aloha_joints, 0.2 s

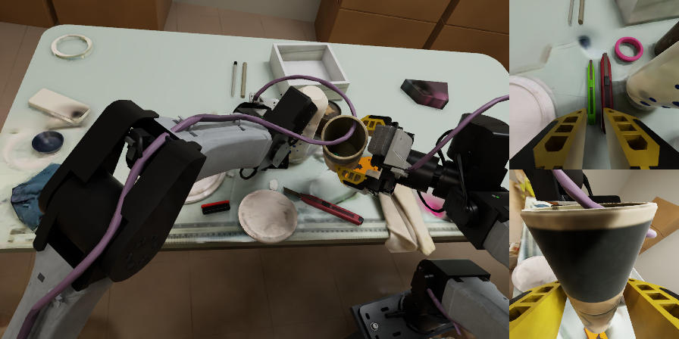R joints -13 38 16 -2 -51 -55, 247 -223 174, 73 63 -26, 64 -51 57, 66. L joints -55 133 99 -23 -22 -33, 374 -121 39, 60 -19 -77, -27 -96 3, 22. Camera -54 96 604, 54 -28 -80, -28 -95 14
[-0.953, 2.316, 1.729, -0.408, -0.391, -0.572, 0.23, -0.221, 0.670, 0.283, -0.035, -0.892, -0.964, 0.69]

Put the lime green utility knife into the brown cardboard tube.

[-0.951, 2.369, 1.736, -0.409, -0.395, -0.566, 0.22, -0.221, 0.670, 0.283, -0.035, -0.892, -0.964, 0.27]
